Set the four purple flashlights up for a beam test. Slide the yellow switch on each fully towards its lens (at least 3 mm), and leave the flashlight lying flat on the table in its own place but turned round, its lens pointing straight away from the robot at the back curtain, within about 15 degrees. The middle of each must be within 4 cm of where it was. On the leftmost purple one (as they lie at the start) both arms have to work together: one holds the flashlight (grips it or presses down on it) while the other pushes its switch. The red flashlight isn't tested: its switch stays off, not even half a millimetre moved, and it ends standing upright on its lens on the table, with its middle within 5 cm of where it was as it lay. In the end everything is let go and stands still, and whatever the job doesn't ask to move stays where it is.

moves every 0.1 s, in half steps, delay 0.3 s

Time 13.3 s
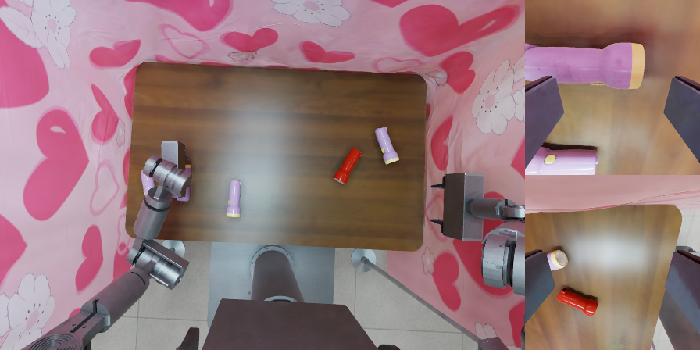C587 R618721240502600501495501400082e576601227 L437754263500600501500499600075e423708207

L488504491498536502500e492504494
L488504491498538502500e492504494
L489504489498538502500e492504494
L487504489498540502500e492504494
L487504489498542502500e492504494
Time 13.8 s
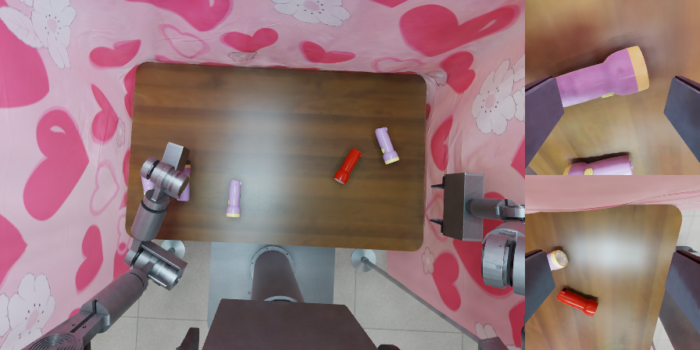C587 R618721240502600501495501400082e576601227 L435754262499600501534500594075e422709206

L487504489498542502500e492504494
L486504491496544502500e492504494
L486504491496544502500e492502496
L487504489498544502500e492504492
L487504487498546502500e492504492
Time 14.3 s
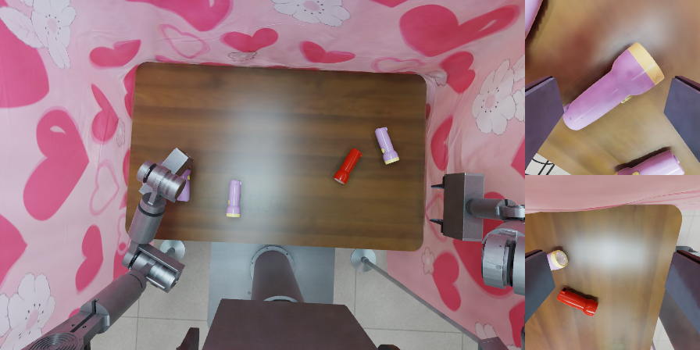C587 R618721240502600501495501400082e576601227 L432754260498600501568501573075e420709205

L487504489496548502500e492504494
L485504489496548502500e492502494
L485504489496548502500e490504493
L487504487496548502500e490504493
L487502487496548502500e490504491
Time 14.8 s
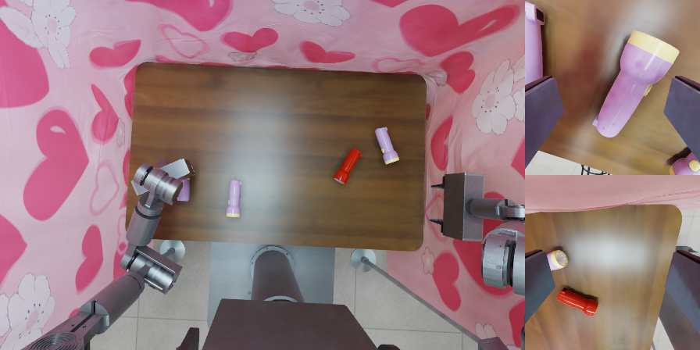C587 R618721240502600501495501400082e576601227 L430754258497600500593503536075e418710203

L485502489496550502500e490504491
L485504489496550502500e490504491
L487504487496550502500e490504491
L485502487496550502500e490504491
L485502487496550502500e492504492
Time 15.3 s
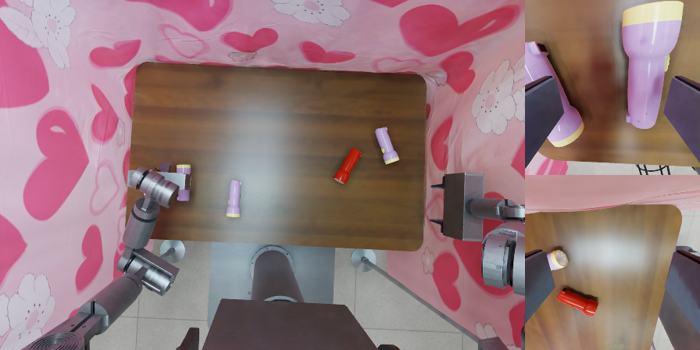C587 R618721240502600501495501400082e576601227 L426754255495600500599505490075e416711202

L485504489496550502500e492502492
L487504487494550502500e490502493
L487502487494550502500e490502493
L485502489494550502500e490502493
L487502487494548502500e490502491
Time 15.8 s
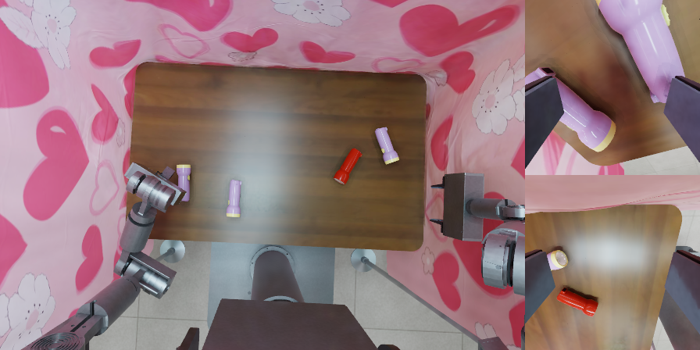C587 R618721240502600501495501400082e576601227 L423754253494600500582505444075e414712200

L487502487496548502500e490504491
L487502487496550502500e491504489
L487502489494550502500e492502492
L487502489494548502500e492502494
L487502487494546502500e492502492
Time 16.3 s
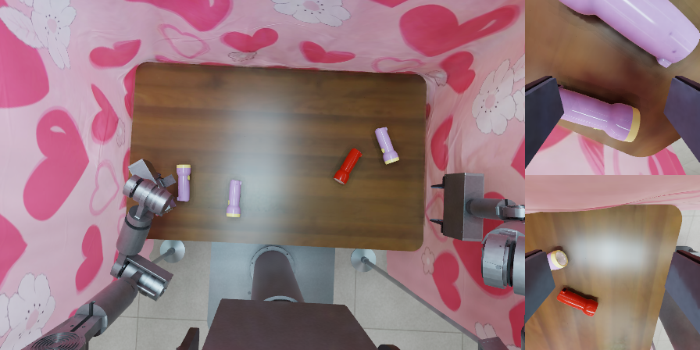C587 R618721240502600501495501400082e576601227 L421754250493600499547503412075e411712198

L487502487494546502500e492502492
L487502489494546502500e490502493
L487502489494544500500e490502493
L487502489494544500500e492502494
L489500489494542502500e492502494
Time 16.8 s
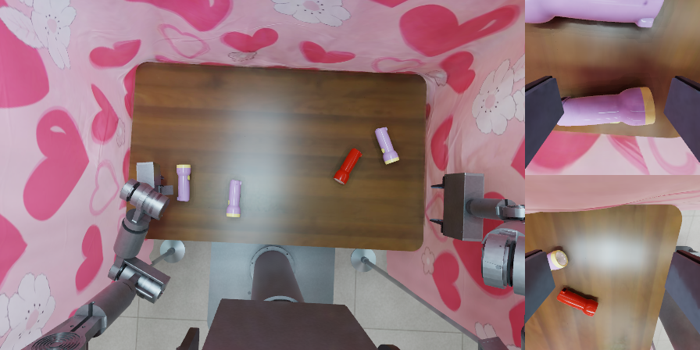C587 R618721240502600501495501400082e576601227 L418754248491600499502499400075e410713196

L489500489494542502500e492502494
L489502489494542502500e492502494
L489502489494538502500e492502492
L489502489494538502500e492502494
L489502489494538500500e492502492
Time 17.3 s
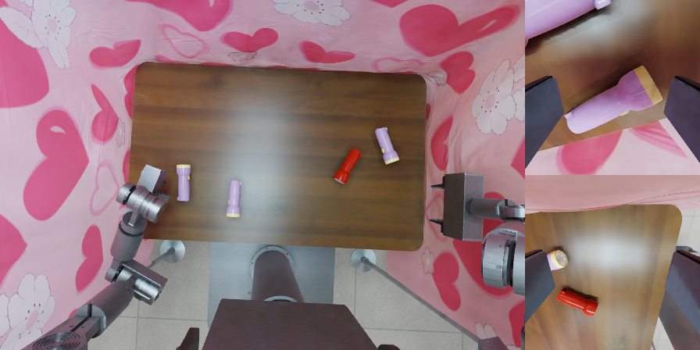C587 R618721240502600501495501400082e576601227 L415754246490599498461494408075e408713195

L491500489494536500500e494502494
L490500491496532502500e494502494
L490502491496532502500e494502494
L490502491494532502500e494500494
L490502491494530502500e494500496
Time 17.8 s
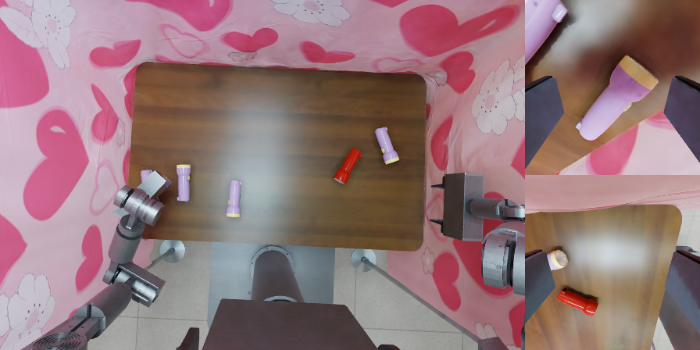C587 R618721240502600501495501400082e576601227 L414753244489599498431491428075e406713194

L490500491496528500500e494500494
L492500492496524500500e494500494
L492502494496522502500e494500496
L492502494496522502500e496500496
L492502494496520500500e496500496
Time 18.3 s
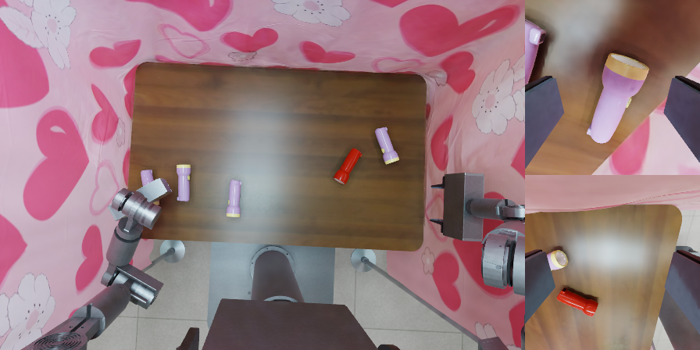C587 R618721240502600501495501400082e576601227 L412753242488599498414489451075e405714192

L494502494496518500500e496500496
L494502494496514502500e496500498
L494502494498512502500e498500498
L494502496498510500500e498500496
L496502496496508500500e498500500
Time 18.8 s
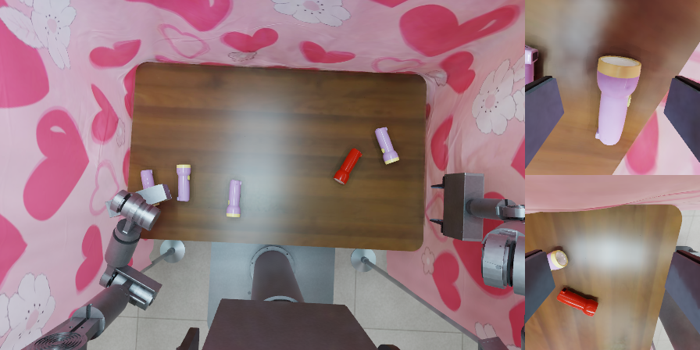C587 R618721240502600501495501400082e576601227 L411753241487599498406487469075e404714192

L496502496498506502500e498500500
L496502498e498500498
L496502498e498500498
L496502498
L496502498
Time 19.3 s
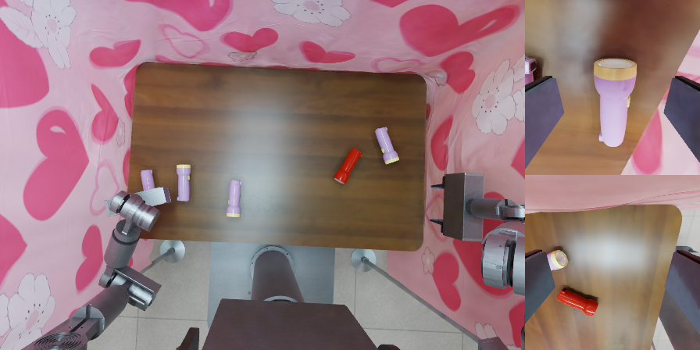C587 R618721240502600501495501400082e576601227 L410753241487599497404487476075e403714191

L498502498
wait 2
L498510498500502500493
L498522498500502500493
L496528496498502500493
L494528496498500500495
L494522498
L496522498
L496526498e509504483
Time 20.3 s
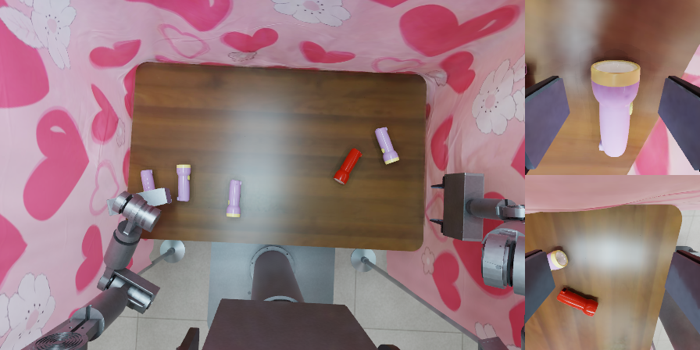C587 R618721240502600501495501400082e576601227 L410757240487599498403487478066e402714189

L494524496e511504485
L498518496
L498514498
L498508500500500500493
L498502500500500500493
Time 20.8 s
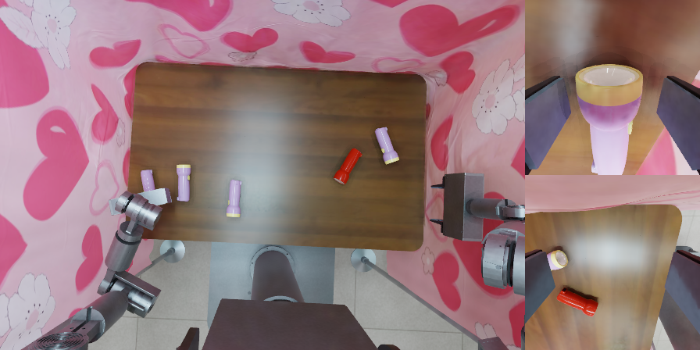C587 R618721240502600501495501400082e576601227 L408763240486599497404486478065e402715186

L500500498500500500485
L500500498500500500485
L500500500500500500485
L498500500500500500486
L498502498500500500487
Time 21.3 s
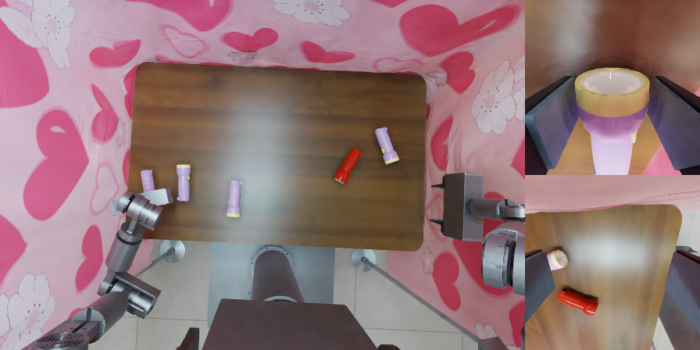C587 R618721240502600501495501400082e576601227 L408764240487599497403486478048e402715185

L500502500500500500493
L500500500498500500493
L500488500500500500493
L500476500
L500474500
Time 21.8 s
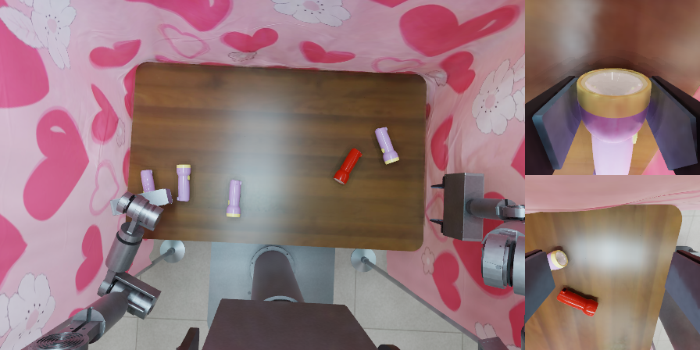C587 R618721240502600501495501400082e576601227 L408764240487599497403487478045e402715185

L500474500
L500472500e517500511
L500472502e521500513
L500472502
L500472500
